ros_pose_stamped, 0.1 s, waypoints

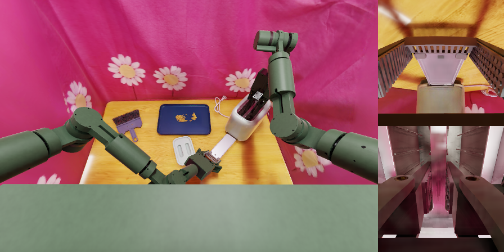R 552 -317 130, 0 0 -100, 68 73 0, 12. L 332 -114 20, 48 -46 -75, 68 73 -1, 66. Camera 63 7 745, 53 0 -85, 0 -100 0
right_pose: {position: {x: 0.5518, y: -0.3170, z: 0.1303}, orientation: {x: -0.365, y: -0.931, z: -0.002, w: 0.000}}
right_gripper: {position: 0.0119}
left_pose: {position: {x: 0.3316, y: -0.1143, z: 0.0196}, orientation: {x: 0.342, y: 0.870, z: -0.134, w: 0.329}}
left_gripper: {position: 0.0663}

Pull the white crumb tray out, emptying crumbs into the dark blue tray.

right_pose: {position: {x: 0.5524, y: -0.3172, z: 0.1312}, orientation: {x: -0.365, y: -0.931, z: 0.004, w: -0.006}}
right_gripper: {position: 0.0000}
left_pose: {position: {x: 0.3428, y: -0.1247, z: 0.0205}, orientation: {x: 0.342, y: 0.869, z: -0.137, w: 0.330}}
left_gripper: {position: 0.0560}
